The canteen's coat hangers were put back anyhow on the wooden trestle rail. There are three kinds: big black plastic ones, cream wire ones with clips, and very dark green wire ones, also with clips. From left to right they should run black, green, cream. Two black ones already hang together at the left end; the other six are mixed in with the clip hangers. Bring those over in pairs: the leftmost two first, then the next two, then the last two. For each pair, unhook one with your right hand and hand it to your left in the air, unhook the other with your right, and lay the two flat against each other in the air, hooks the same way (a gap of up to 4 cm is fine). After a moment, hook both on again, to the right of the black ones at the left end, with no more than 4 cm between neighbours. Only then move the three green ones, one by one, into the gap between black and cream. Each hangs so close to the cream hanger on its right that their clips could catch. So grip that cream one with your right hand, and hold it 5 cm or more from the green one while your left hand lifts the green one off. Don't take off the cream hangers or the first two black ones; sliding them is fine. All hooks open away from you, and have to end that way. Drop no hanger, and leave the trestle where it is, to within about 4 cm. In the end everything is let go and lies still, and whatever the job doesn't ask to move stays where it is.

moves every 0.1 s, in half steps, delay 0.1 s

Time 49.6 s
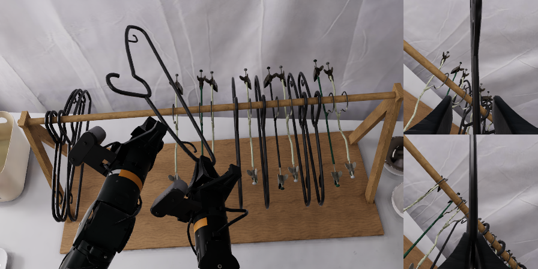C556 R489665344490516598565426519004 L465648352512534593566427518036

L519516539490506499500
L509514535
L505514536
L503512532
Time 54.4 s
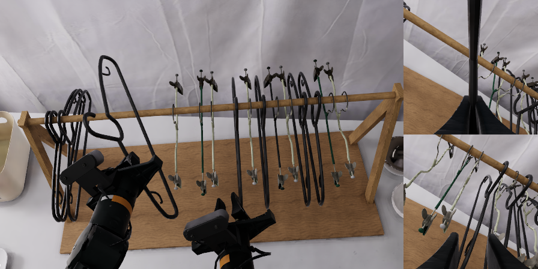C556 R500683331493530595590460519025 L454663343502542591584450521003

R522552500488516527500 L459540439500500524498
R518538500492512521500 L470528456501500516498
R520540500490512521500 L468530458501500516498
R520546500488514525500 L466536453501500518498
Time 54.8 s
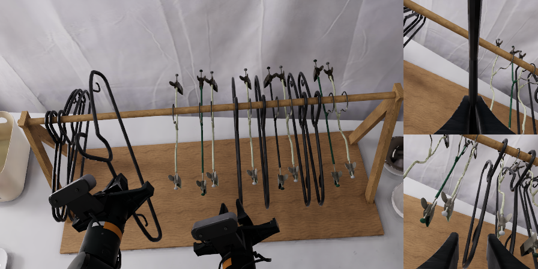C556 R502690330496533594595472514025 L448668335497541591589460521003

R522552500488518527500 L461540447502500522498
R522556500488520529500 L455544446502500522498
R524560498488520529500 L453546446502500522498
R520554500488518523500 L462542455501500518498
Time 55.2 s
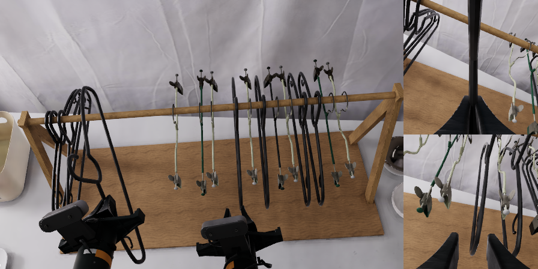C556 R504696330497537593599486509025 L442673326494539592593469519003

R518550500490516521500 L460546459502500520498
R518548500490516519500 L456550459502500522498
R514540501491512513500 L467538471501500516498
R510528503494508504500 L468540475499498516498
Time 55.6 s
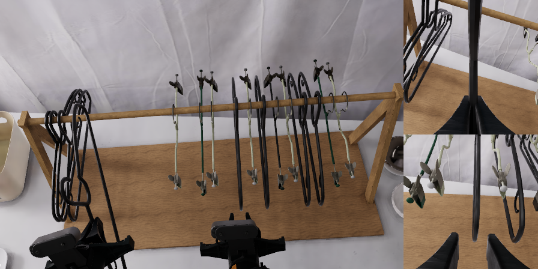C556 R506702329499541591600498502025 L435681319490537593596479518003

R508520503496506500500 L466546475499498516498
R508516503 L462562479498498522498
R508516503 L463570485496498524498
R508514503 L468568503492496523498
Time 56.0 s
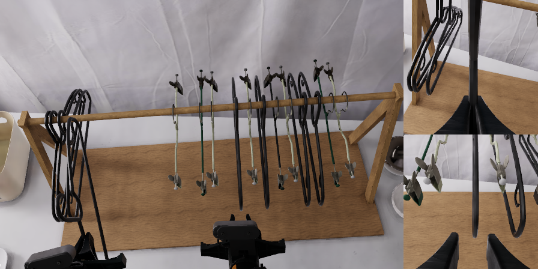C556 R506704329500542591600500500025 L428690314486536592598490519003

R508512503 L475564516488496523498
R508508501 L485550533486498519498
R506504501 L494544545481502518498
R504502500 L497532556479504512498
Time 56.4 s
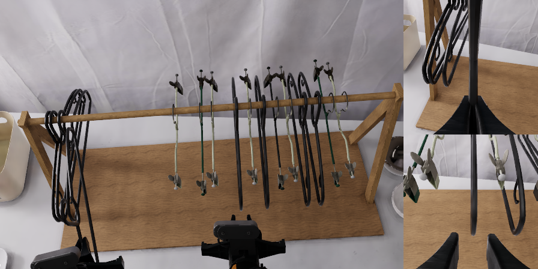C556 R507705329501543590600500499025 L424698318478539589597503522003

L499524564479504508498
L500508570480504502498
L498500572482506500498
L496494571482506498498
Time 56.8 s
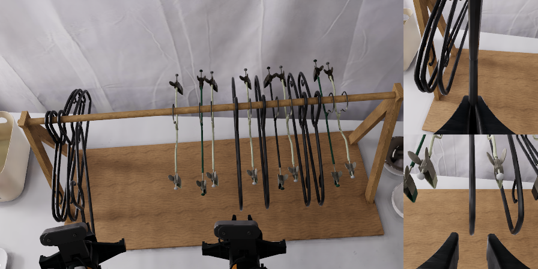C556 R507705329501543590600499499025 L423700328477549584597510520003

L496492567482508496498
L495490561481508494498
L493488557483508491498
L492484553483508489498
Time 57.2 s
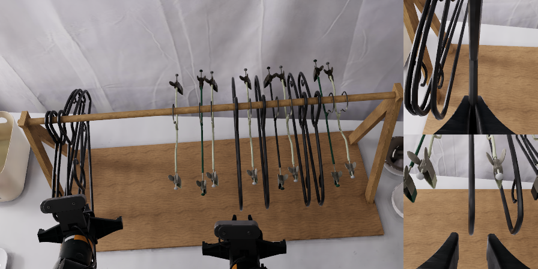C556 R507705329502543590600499499025 L421700337480557580598511516003

L488484547483508489498
L493490531485506491498
L494492525487508489498
L494492523487508489498
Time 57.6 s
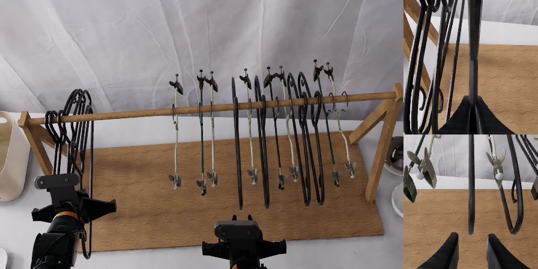C556 R507705329502543590600499499025 L419697344486564575599508512003

L494490523489508489498
L498490520489506491498
L499494514493504493498
L497496514493504493498
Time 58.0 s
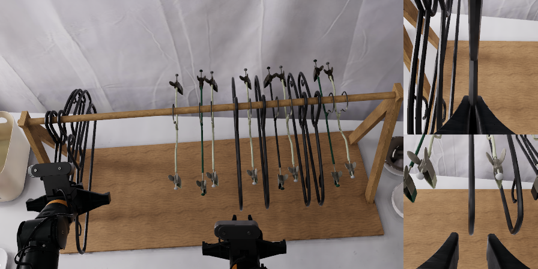C556 R507705329502543590600499499025 L418695346491569572600506507003

L497494514493506491498
L495492516493506491498
L497492516493506491498
L499496512495504492498
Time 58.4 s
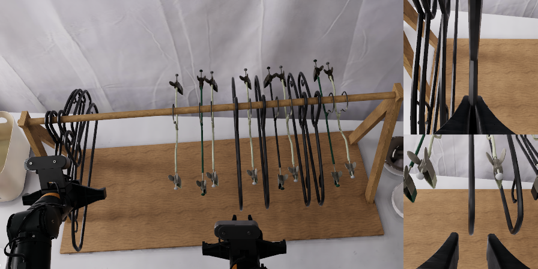C556 R507705329502543590600499499025 L416694348495572569600503505003

L503498508497502492498
L502500506
L502500506
L503500508
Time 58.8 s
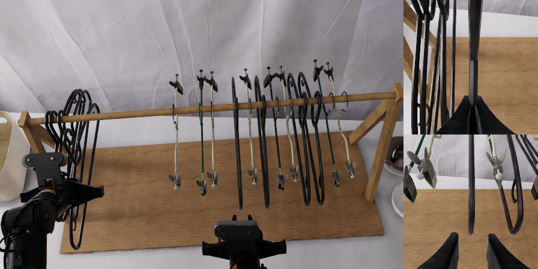C556 R507705329502543590600499499025 L416693348497573568600501503003

L503500508
L502500506
hold
hold
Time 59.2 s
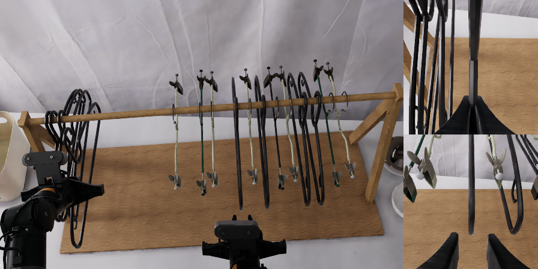C556 R507705329502543590600499499025 L416693349498573568600500503003

hold
hold
L495496516502498504498
L491490533502494506498
L488490547502494506498
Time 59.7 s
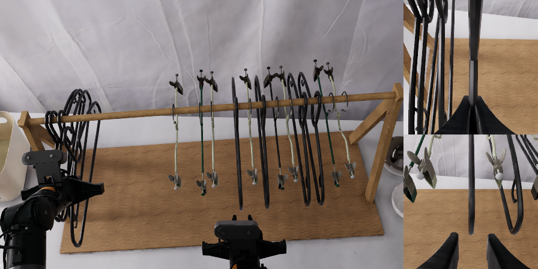C556 R507705329502543590600499499025 L416693351498573568600500504003

L486490553502494506498
L489494555
L491494557
L492504553
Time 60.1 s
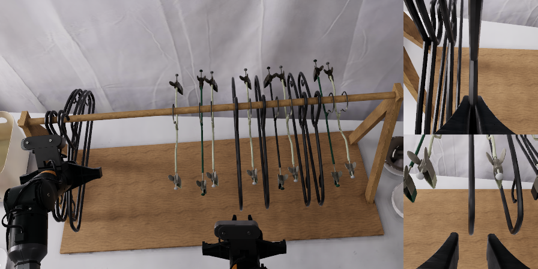C556 R507705329502543590600499499025 L413692360494572569600502507003

L496514548
L499532536
L500540528
L501542518
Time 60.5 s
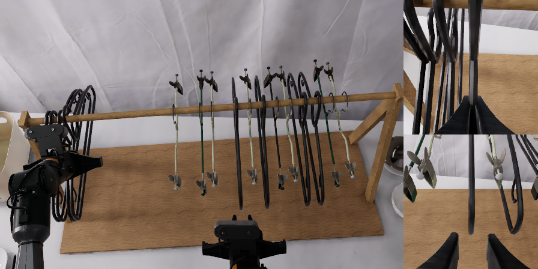C556 R507705329502543590600499499025 L412695366494573568600502507003

L503544510
R500506520 L504532504
R499514538 L504516502
R499520558 L506506501502502502514
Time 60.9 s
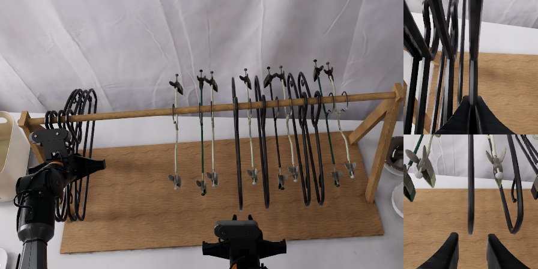C556 R508707331503544590600498497025 L411701368494573568600502508003

R496520571 L506502501502502502514
R493516565 L507492487502502502511
R493510555 L508484473
R493500533502496504492 L508468453
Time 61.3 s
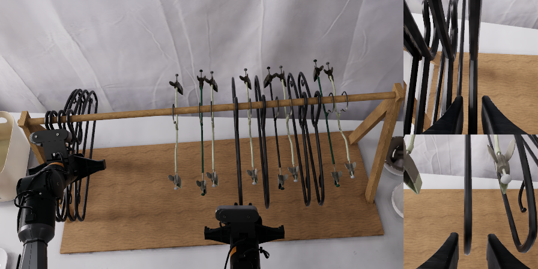C556 R509712340504545589600498497025 L411701367493572569600502508016

R492494519502496504492 L507458439
R493490511502498504478 L509462437
R493488509502498502482 L505470441
R495474506502498502494 L503486460
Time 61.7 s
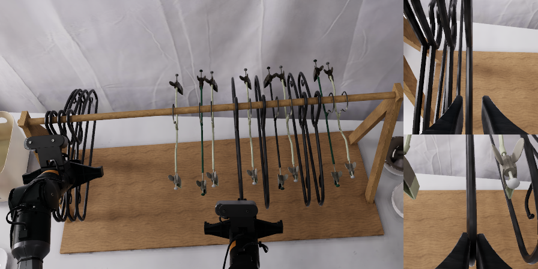C556 R508713343503545589600499497004 L413693359494571570600503506016

R494462504 L500498476
R496458502 L499504488
R500458500 L499504490
R504458498 L499504492
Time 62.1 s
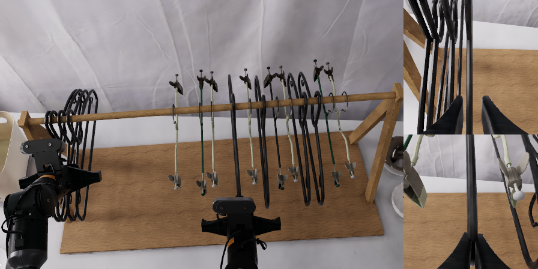C556 R507710343502545589600499498004 L413692357494571570600503506016

R506460498 L499504492
R506460498 L500502494
R504462496 L500500496
R504462496
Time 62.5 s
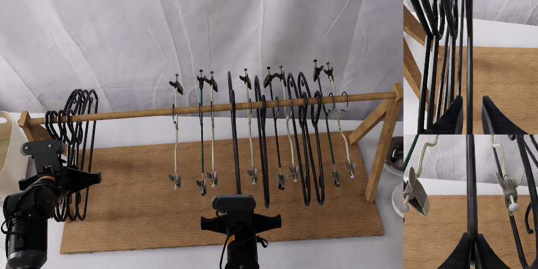C556 R507707343502545589600499498004 L413693356494572569600502506016

R504466496
R502472496
R502476496
R502478498
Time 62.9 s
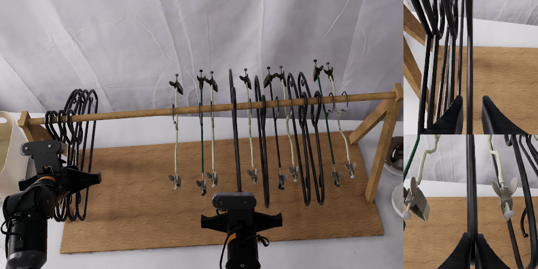C556 R507705343503545589600499498004 L413693356494572569600502506016

R502480498
R502480498
R500482498
R500490498
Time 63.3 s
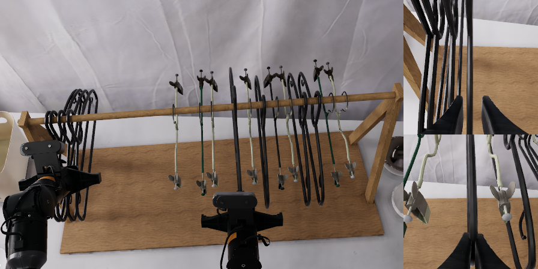C556 R507703343502544590600499498004 L413693356494572569600502506016

R500496498
hold
hold
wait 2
R500506482 L514492497504496496520
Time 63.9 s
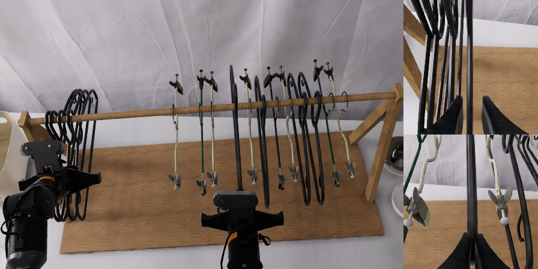C556 R508702343502544590600500498004 L413693356494572569600502506016

R499512464 L526484494507492493520
R499512442 L545472490515486487511
R498508432 L557462491521482484500
R504504423498496502497 L565454491526480480500
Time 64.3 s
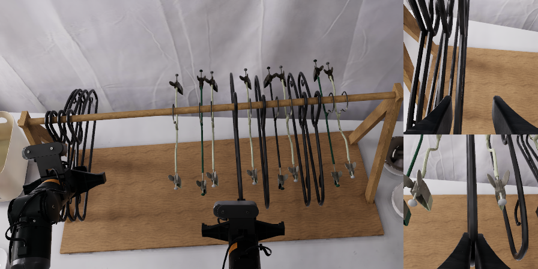C556 R507703336502545589600499498004 L418690354494570572599497511036

R511502419496492502497 L567450488528480478500
R519494418494488504497 L561454489528482478500
R525488418491486507497 L555458489526486480500
R526484426491486507497 L546464492525488482500
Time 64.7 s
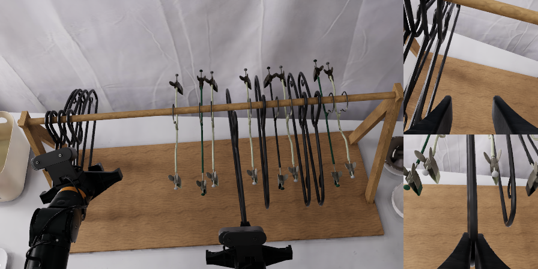C556 R510701321495547588600502504004 L429683351494559580596481521036

R528480427492484505497 L544464492523492482500
R530476427494482504497 L544462492523494482500
R532476429494482504497 L543462490523494482500
R534470431496484504497 L545462490525496482500
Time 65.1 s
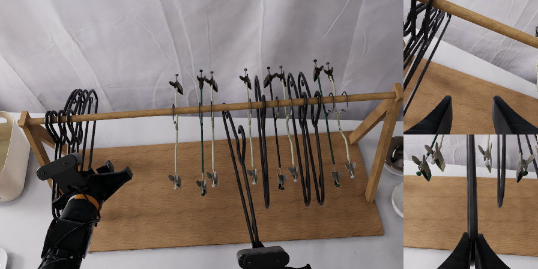C556 R514696310486549586599507512004 L435679349495552585593471523036

R535466435498486502497 L545460490524496480500
R533468441500486500497 L541462491525498482500
R536464447502486498497 L543458488526500480500
R538458451506484496497 L547454486528502478500
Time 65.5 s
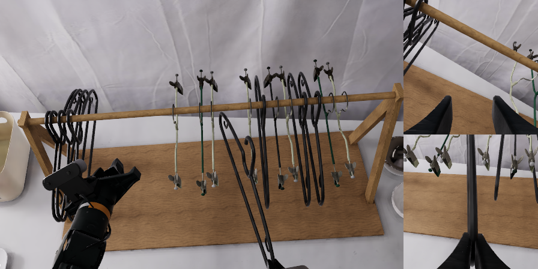C556 R521688299477548585597510521004 L442673346498541591588457522036

R529468465505488494497 L539462489523504482500
R530468477509490489497 L541458489524504480500
R531464487513488487497 L545454484526506478500
R524460500517488483497 L549450482530508475500
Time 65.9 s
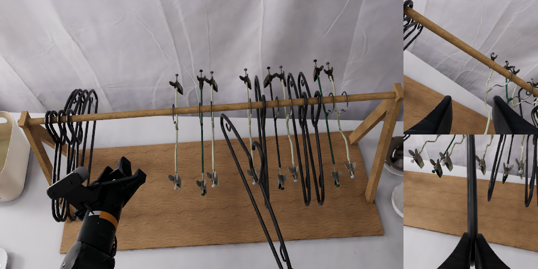C556 R526682294474546585596506526004 L447668344502531595583446516036

R517460511520490480497 L549448482530510475500
R502466524520492478497 L541454485526510480500
R495466533522494478497 L535460487521508484500
R482470544522494476497 L523474492513506491500
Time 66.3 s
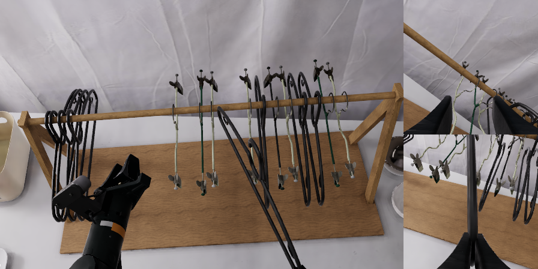C556 R530677295474541587595494531004 L453661341508516598574433505036

R470474551522494474497 L516486495508504497500
R459482560520494472497 L510494497
R451488564518492470497 L510496499
R446492571516492471497 L508496499
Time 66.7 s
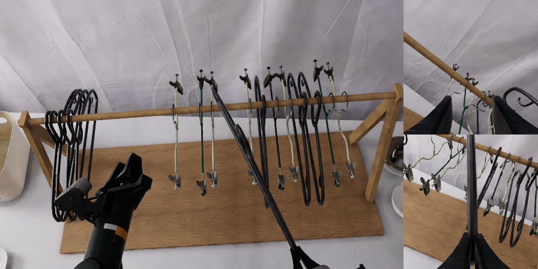C556 R528673302478535591593479531004 L454659341509513599572431502036

R440496575515492469497 L508496499
R440496573515494469497 L506496500
R440496571515494469497 L504498500
R439496567514494471497
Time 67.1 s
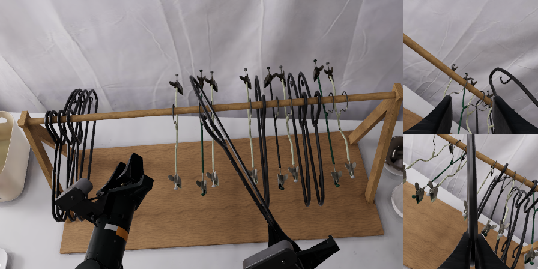C556 R518673315482533593586458531004 L455659340510512599573431501036

R437496563514494471497
R435496562514496471497
R433498560514496471497
R429494560516498473497
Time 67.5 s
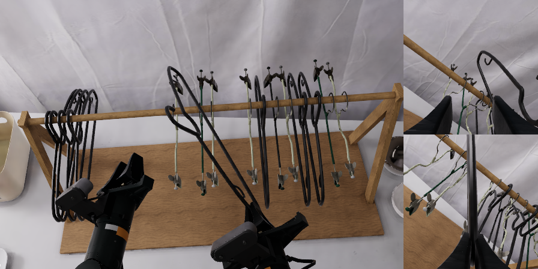C556 R510672323485530594578445530004 L455659340510512599573432501036

R427494560516500473497
R436494553514502477497
R442492549513502483497
R447490543511502487497
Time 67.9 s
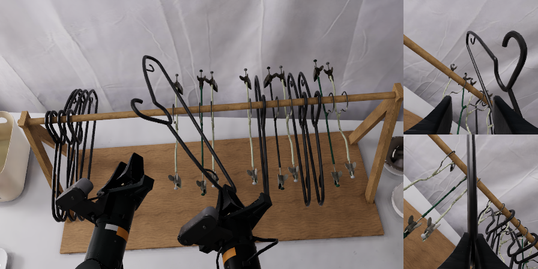C556 R498671332488524596570433526004 L455659340510512599573432501036

R451490538511502491497
R458494532509502493497
R468496525507500493497
R474498520506500496497
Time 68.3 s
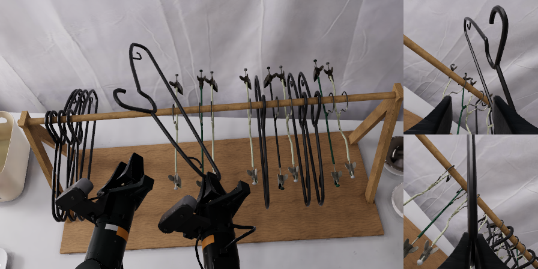C556 R492669338490520597567429522004 L455659340510512599573432501036

R475498518506500496497
R477500518
R479500516
R479502516504502498497
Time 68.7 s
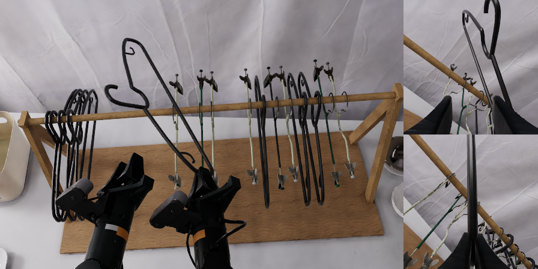C556 R488668340490518598566428520004 L455659340510512599573432501036

R481502516
R483504513
R489504509
R490504505
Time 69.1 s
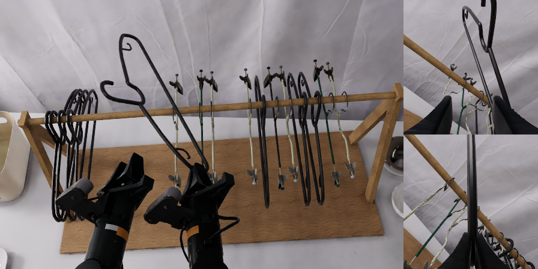C556 R486668342491517598566427519004 L455659340510512599573432501036

R492506505
R492508505
R492508505
R492508503
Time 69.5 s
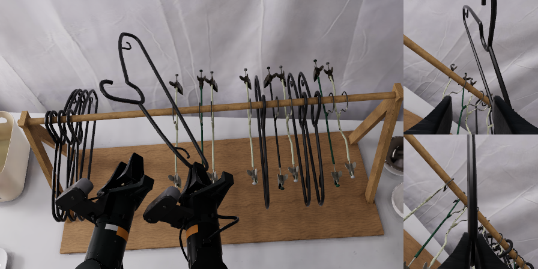C556 R486668342491517598566427518004 L455659340510512599573432501036

R494506502
R496502502
hold
hold
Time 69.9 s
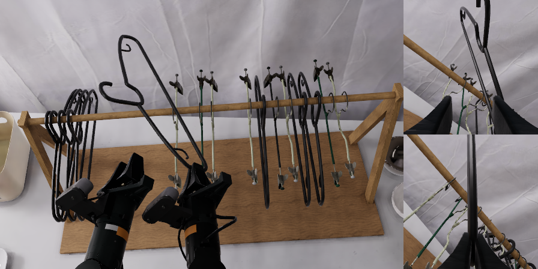C556 R485669342491517598565426519004 L455659340510512599573432501036

hold
hold
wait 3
L497494508496496496500
L495486516492492495500
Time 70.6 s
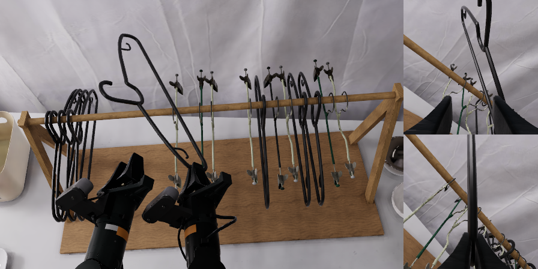C556 R485668342491517598565427518004 L455658341510512599573431501036

L492480527485488493500
L491480531479486492500
L497486532473490492500
L501490532471494490500
